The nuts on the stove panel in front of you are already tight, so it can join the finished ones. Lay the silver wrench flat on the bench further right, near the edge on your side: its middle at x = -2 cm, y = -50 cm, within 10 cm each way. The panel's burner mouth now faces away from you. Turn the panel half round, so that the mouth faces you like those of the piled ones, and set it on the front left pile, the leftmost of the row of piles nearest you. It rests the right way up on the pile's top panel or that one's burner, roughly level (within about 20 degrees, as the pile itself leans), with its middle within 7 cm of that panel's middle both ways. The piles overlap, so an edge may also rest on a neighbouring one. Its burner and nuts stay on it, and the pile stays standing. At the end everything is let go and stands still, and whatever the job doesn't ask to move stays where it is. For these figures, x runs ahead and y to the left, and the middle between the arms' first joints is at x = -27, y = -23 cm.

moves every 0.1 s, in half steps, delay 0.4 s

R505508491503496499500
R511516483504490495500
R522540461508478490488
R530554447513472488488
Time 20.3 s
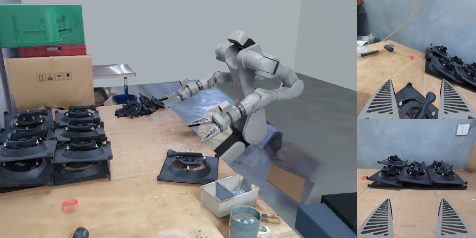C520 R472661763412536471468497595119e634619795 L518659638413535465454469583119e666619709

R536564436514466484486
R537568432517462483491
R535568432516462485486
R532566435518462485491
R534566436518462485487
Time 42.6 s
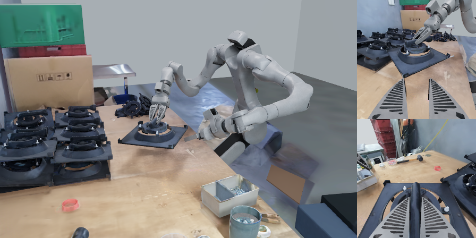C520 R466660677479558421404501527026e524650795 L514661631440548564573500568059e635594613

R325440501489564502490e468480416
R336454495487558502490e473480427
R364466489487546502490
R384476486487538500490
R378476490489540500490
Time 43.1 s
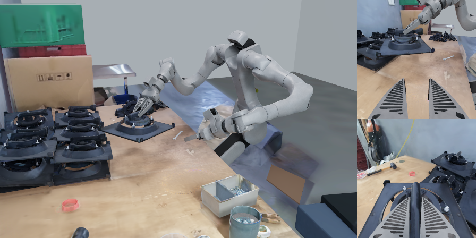C520 R438651679449556435421499561026e515645786 L514661631440548564573500568059e635594613

R378474490489540502490
R381472487489538502490
R392478487490530503490
R404482485490524503490e494458428
R426490482492512504490e497466442
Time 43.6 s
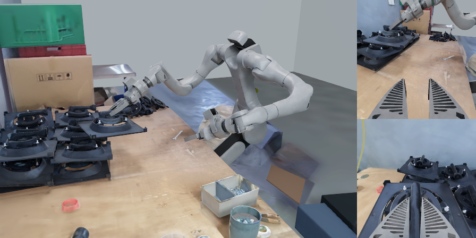C520 R404649679427553457452504588026e511640769 L514661631440548564573500568059e635594613

R449496477493504502490
R464492481493502502490
R468480495496504505490
R480476495496502505490
R489476496
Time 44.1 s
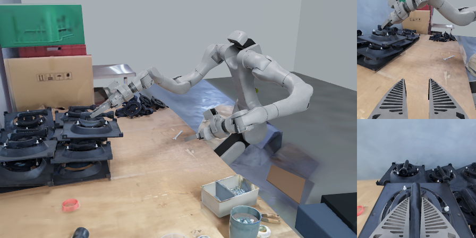C520 R382652676420552471469507595026e509632754 L514661631440548564573500568059e635594613

R488474498
R490476499
R490476499
R491474497
R492480497
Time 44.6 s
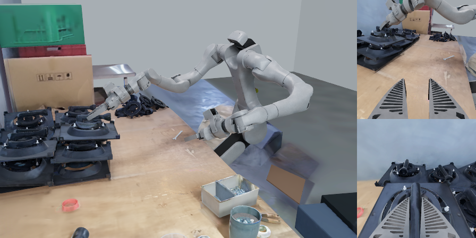C520 R378654675420552471470507595026e508629752 L514661631440548564573500568059e635594613

R497486497
R498494499
hold
hold
hold
hold
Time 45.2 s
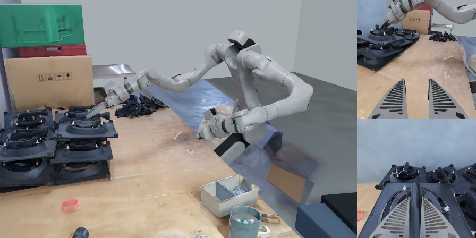C520 R377651674419550470471508595026e508629752 L514661631440548564573500568059e635594613

R499504502
R499510502
R499522502
R501538503
R502548505
R502548505
R502542505e515512495
R502542505e515512493
